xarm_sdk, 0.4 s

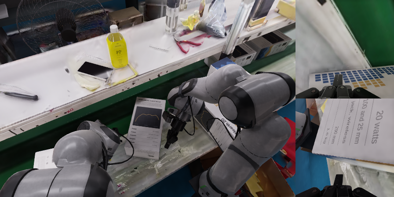R 273 -182 93, -33 68 -66, 70 -29 -65, 0. L 433 37 87, 11 -39 -92, 81 -50 31, 1. Camera -44 119 1067, 54 -30 -79, -49 -87 0
right.set_servo_cartesian([273.2, -181.7, 93.4, -135.3, -22.3, 46.6])
right.set_gripper_position(2)
left.set_servo_cartesian([432.5, 37.0, 86.9, 161.5, 15.2, 53.5])
left.set_gripper_position(9)

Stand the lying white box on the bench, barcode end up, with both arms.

right.set_servo_cartesian([271.6, -178.4, 81.5, -136.8, -22.9, 46.7])
right.set_gripper_position(0)
left.set_servo_cartesian([434.2, 30.9, 80.3, 162.4, 15.7, 52.1])
left.set_gripper_position(5)
